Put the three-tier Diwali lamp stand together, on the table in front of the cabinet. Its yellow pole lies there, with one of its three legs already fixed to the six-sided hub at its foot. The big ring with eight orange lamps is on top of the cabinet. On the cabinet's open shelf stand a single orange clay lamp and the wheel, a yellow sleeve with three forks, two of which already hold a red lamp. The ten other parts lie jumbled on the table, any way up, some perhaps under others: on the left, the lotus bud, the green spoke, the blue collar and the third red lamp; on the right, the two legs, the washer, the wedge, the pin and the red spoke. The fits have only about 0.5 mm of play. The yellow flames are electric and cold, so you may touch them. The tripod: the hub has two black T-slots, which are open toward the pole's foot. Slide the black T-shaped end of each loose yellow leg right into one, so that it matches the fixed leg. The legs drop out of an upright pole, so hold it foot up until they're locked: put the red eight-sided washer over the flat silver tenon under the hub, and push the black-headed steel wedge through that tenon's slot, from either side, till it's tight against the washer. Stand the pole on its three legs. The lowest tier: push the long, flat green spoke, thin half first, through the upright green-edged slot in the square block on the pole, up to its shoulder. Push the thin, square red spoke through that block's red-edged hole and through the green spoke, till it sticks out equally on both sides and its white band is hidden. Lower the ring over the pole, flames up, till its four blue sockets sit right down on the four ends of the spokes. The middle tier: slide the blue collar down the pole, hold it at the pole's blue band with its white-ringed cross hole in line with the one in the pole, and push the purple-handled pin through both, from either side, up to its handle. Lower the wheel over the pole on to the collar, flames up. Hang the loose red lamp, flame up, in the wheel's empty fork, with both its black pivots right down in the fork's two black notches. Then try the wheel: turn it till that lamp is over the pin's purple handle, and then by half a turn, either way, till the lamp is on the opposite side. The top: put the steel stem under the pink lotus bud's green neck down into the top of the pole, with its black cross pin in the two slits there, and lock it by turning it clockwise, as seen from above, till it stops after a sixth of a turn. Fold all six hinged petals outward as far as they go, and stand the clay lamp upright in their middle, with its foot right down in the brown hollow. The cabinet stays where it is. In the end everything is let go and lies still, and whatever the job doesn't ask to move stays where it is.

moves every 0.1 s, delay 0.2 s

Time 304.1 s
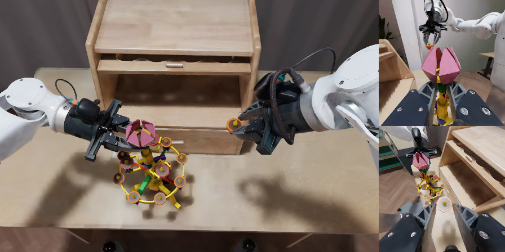C559 R522629326441576526541501591034e607586246 L479643323594517470469500405019e387610273

L500500501
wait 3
L499500500500501500514
L499500500500501500511
L500500500500500500508
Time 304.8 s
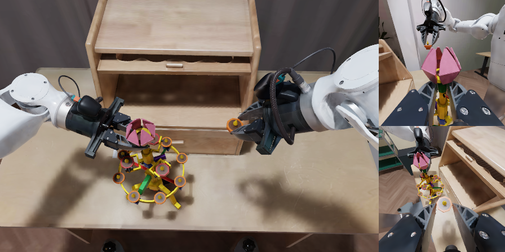C559 R522629326441576526541501591034e607586246 L479643324593517467467500406020e389610275

hold
hold
hold
hold
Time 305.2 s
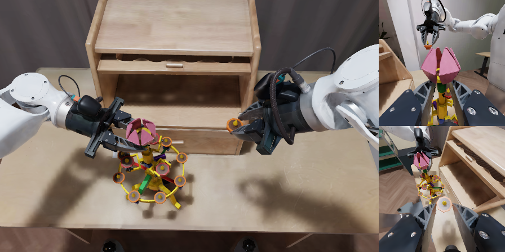C559 R522629326441576526541501591034e607586246 L479643324593517467467500406029e389610275

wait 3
L495499502
L490498504
L482496508
L475495510
L475497507503496504479
L477499502505494508479
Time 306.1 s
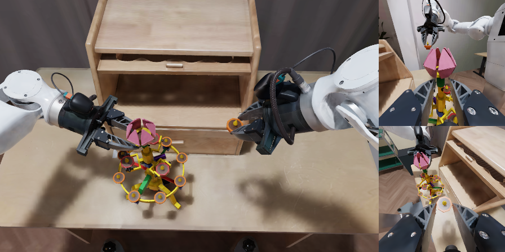C559 R522629326441576526541501591034e607586246 L473642325592517466466499406029e388610274

L480501493507493511490
L483503489509492513500
L483501486509492513500
L482499487509492513500
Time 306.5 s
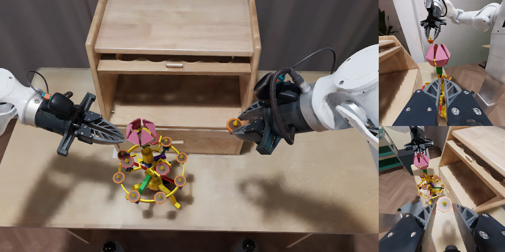C559 R522629326441576526541501591034e607586246 L463643326592532478475504403007e381605266

L481497488509492514500
L482495489510492514500
L482492491511492513500
L482490493511492513500
